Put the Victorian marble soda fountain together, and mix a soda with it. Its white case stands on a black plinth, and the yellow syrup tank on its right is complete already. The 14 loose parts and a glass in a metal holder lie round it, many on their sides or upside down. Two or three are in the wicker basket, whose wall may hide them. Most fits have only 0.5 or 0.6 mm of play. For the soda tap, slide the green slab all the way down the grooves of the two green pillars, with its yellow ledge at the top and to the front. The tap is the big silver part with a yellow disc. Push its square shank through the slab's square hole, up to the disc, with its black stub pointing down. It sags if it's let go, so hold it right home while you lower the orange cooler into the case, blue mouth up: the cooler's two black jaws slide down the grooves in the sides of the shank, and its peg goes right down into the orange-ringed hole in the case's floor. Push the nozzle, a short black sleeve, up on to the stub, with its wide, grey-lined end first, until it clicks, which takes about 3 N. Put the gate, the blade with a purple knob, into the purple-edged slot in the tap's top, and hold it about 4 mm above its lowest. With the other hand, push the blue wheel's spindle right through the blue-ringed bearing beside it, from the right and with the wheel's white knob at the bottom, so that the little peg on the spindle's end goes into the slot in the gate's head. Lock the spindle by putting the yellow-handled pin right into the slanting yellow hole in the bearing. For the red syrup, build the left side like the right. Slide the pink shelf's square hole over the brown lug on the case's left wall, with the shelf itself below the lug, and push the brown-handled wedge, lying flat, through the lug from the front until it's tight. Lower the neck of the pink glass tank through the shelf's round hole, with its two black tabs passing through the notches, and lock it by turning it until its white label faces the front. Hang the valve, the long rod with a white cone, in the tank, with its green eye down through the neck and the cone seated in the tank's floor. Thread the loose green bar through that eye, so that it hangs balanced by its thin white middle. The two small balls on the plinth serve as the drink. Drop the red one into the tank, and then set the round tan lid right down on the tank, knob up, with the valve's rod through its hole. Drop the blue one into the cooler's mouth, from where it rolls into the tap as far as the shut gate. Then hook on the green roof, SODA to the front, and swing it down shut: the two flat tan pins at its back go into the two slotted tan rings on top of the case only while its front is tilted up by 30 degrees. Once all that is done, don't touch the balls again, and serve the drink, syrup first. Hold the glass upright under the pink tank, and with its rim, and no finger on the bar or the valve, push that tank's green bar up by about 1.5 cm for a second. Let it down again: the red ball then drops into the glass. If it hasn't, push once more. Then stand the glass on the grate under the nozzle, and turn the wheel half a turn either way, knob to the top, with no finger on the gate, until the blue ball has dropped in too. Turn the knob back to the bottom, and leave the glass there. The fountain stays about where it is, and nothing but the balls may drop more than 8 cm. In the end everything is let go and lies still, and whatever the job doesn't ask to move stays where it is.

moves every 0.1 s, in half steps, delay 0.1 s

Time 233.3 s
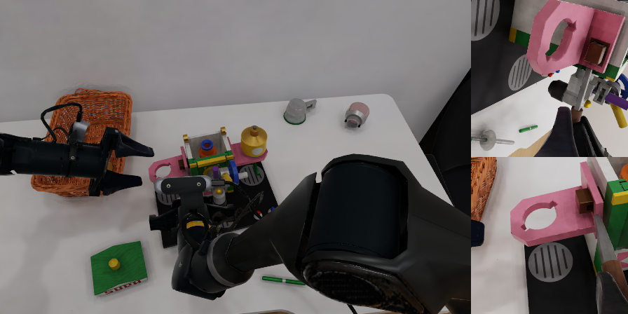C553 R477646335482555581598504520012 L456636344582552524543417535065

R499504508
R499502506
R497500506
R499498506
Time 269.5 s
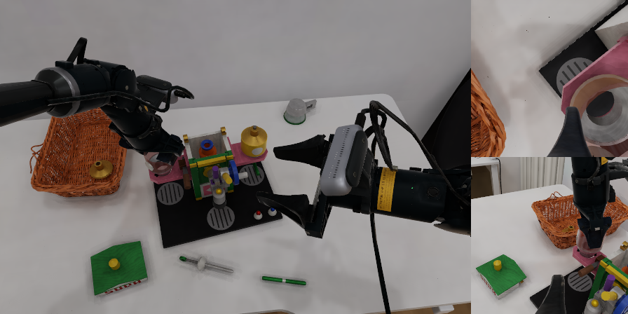C553 R510602319413531537534485593068 L460639353508597525592502461056

L504480504
L504480504
L504480504
L504480504
L503482506
L507484513
L508486519508500497490
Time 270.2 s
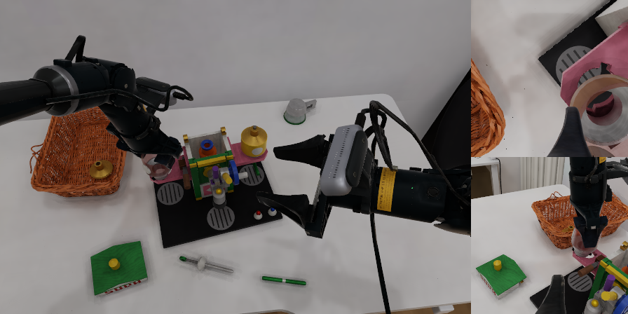C553 R510602319413531537534485593068 L459639351507597521592502461056

L508486517508500497490
L507490515506500499490
L505494511
L503498506
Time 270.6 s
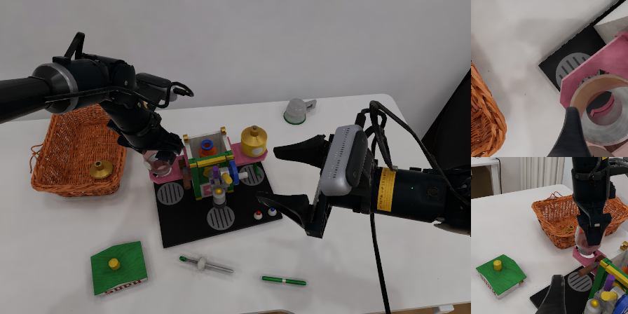C553 R510602319413531537534485593068 L460637353508597524592502461056

hold
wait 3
L498504500
L496508500500498498490
L496506500
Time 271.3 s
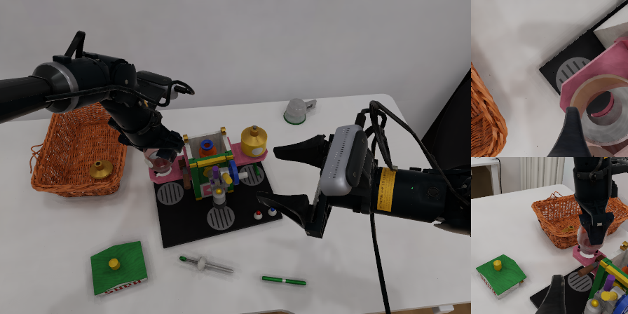C553 R510602319413531537534485593068 L460637354508597525592503461056

L494508497
L493508493
L493508493
L493508493
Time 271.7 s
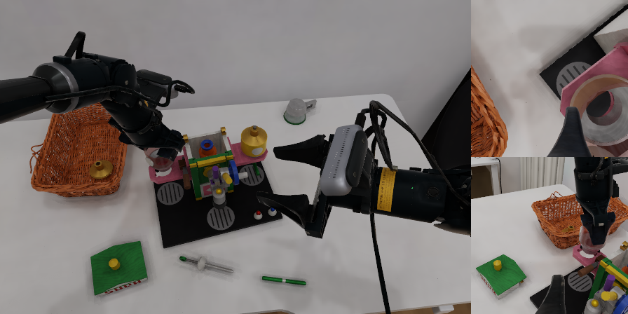C553 R510602319413531537534485593068 L461637354508596526592503461056

L493508493
L495506493
L496504496
hold
hold
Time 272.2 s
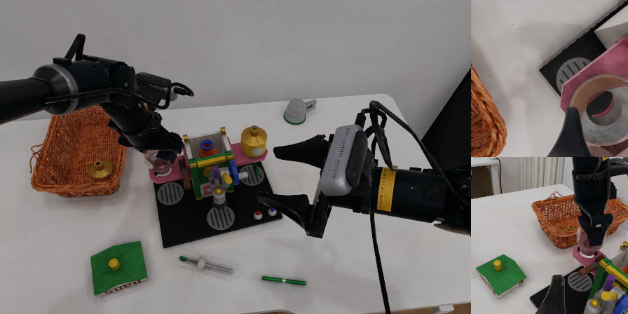C553 R510602319413531537534485593068 L460638353508596525592502461056

hold
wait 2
L504502500502502500490
L506506499
L504506500
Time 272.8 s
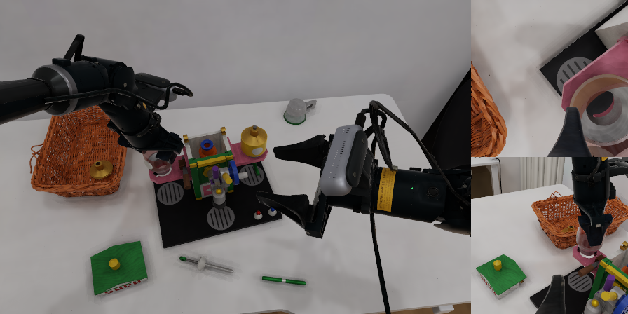C553 R510602319413531537534485593068 L460638353508596525592502462056

L502504504
L500502504
L498502504
L498504502
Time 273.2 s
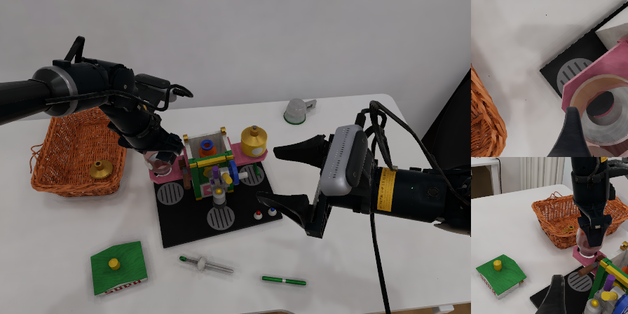C553 R510602319413531537534485593068 L460639354508596526592502461056

L498504500
L500504498
L503504494
L504504496
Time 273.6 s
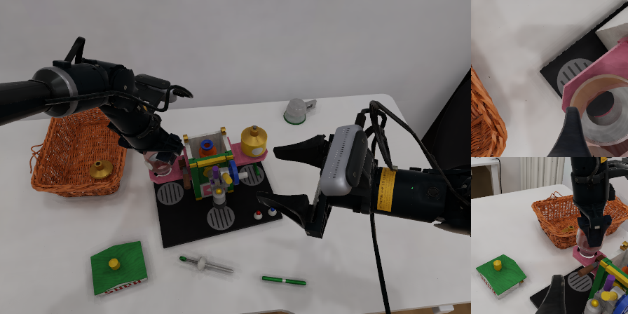C553 R510602319413531537534485593068 L460639353508596526592502461056

L506502499
L504502502
L502502504
L499502506
L497502506
L496502504
L496504500
L502504498
L505504494
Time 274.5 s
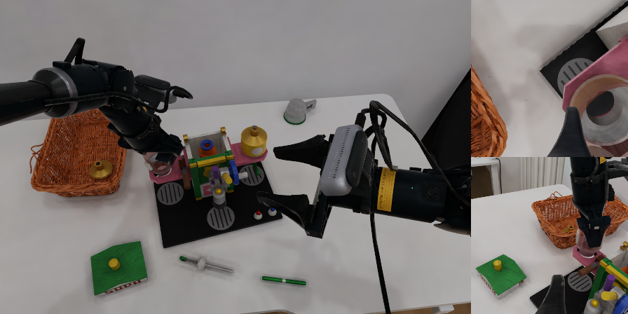C553 R510602319413531537534485593068 L460639353508596526592502461056

L506504497
L508504497
L504506498
L500508500
L500508500
L500508500
L500508500
L500508500
L500508500
L500506500
L500506500
L500506500
L500504500
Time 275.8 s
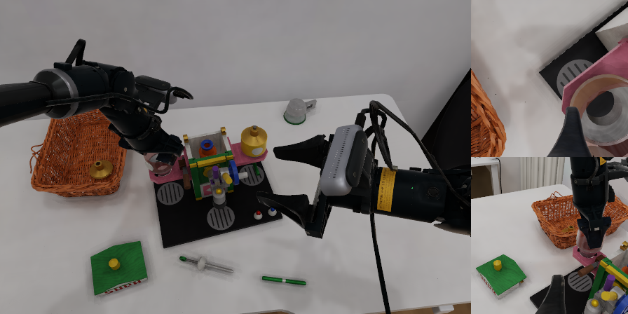C553 R510602319413531537534485593068 L460640354509596526592502461056

hold
L498494500
L498492500
L498494500
L498494500
L500494500
L500494500
L500494500
L500496500
hold
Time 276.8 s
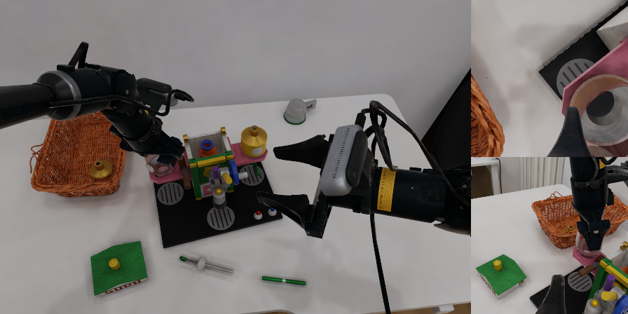C553 R510602319413531537534485593068 L460641354509596525592502461056

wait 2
L500504500
L502508500
L502512502500500502490
L504516502
L504516502
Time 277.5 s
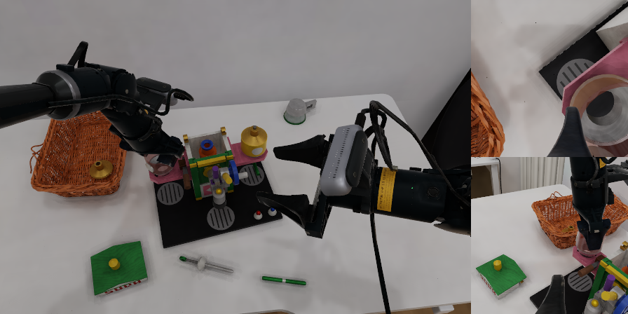C553 R510602319413531537534485593068 L460641354508596526592502462056

L502514500
L502514500
L502514500
L502514500
L502514500
L502512500
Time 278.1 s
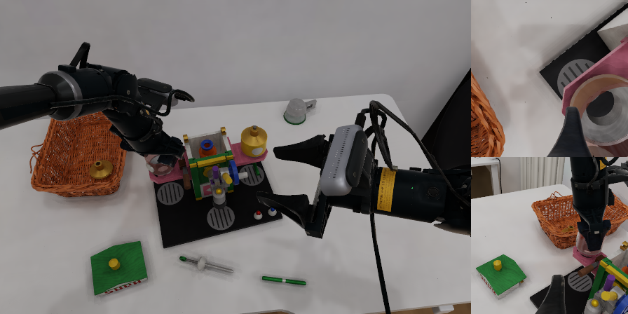C553 R510602319413531537534485593068 L460641354508596526592503462056

L502508500
L502504500
hold
hold
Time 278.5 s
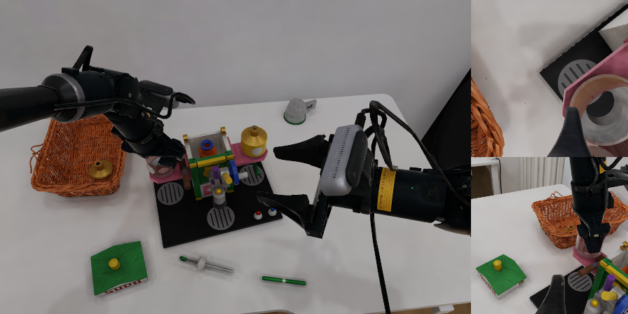C553 R510602319413531537534485593068 L460643354508596525592503461056

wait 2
L502500498502482500490
L502500498502462500490
L500500498502448500490
L498500500502442500490
L498500498500440500490
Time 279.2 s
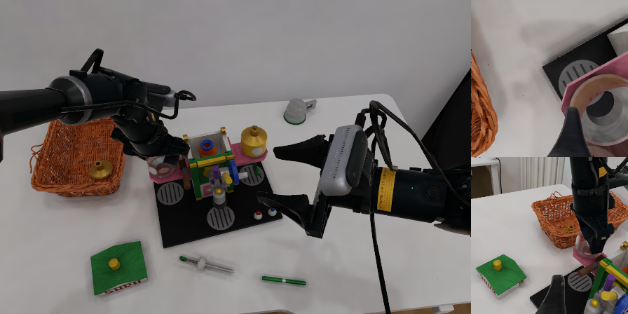C553 R510602319413531537534485593068 L460643354501596527598504480056

L498500498500440498490
L498500500500440498490
L498500500498440500490
L498500500498440500490
